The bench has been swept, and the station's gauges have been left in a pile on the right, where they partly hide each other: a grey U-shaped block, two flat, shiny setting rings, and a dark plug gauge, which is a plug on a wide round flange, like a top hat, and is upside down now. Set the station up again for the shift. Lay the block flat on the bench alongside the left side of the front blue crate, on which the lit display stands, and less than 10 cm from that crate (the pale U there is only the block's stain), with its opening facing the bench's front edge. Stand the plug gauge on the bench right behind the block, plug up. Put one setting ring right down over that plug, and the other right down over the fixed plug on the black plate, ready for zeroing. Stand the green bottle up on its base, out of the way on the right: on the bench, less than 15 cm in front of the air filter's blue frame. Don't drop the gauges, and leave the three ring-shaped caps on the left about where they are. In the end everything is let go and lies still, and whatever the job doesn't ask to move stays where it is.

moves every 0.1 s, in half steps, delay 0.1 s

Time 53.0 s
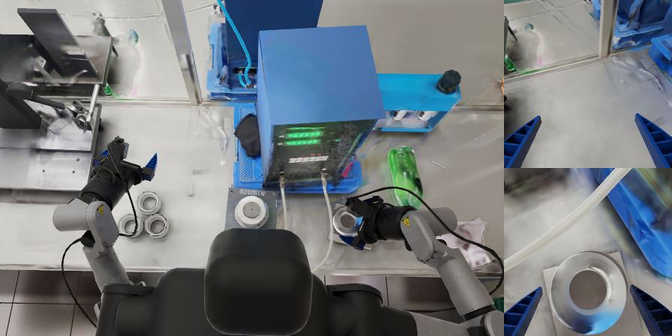C569 R572801319456587522546501589099e616720241 L419772364524554581596500472102e421770257

R498510504502500500469
R500504504502500500469
R500502502500500500481
R500500500500502500486
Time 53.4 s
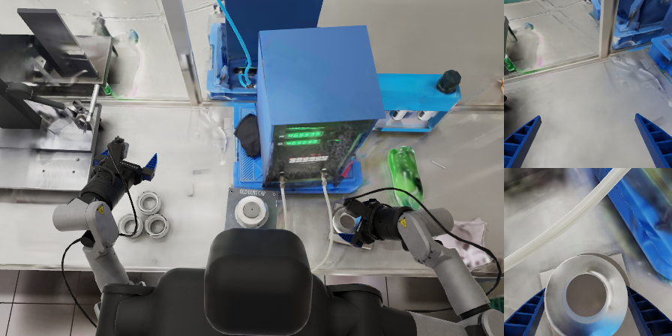C569 R572803319456587523546500589083e615722242 L419772364524554581596500472102e421770257

R500500500500502500486
R500502500500500500486
hold
hold
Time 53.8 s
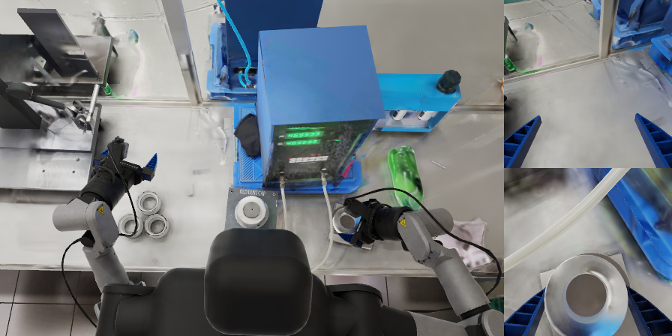C569 R572803319456587523546500589083e615722242 L419772364524554581596500472102e421770257

R500490500
R500478500
R518464497500502502490
R536458496502504502490
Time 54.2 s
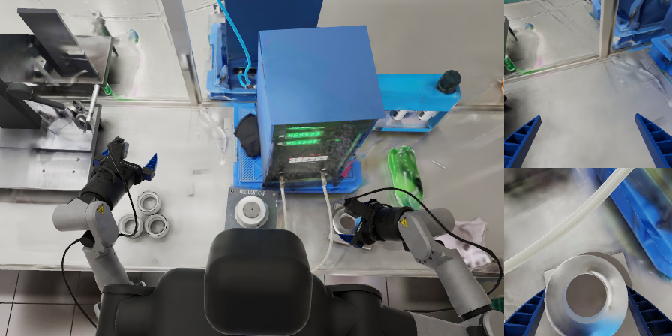C569 R572801318456587522546501589083e615721241 L419772364524554581596500472102e421770257

R577478483502510498490
R602496471502512498490
R622510464500516498490
R626512462500518500490
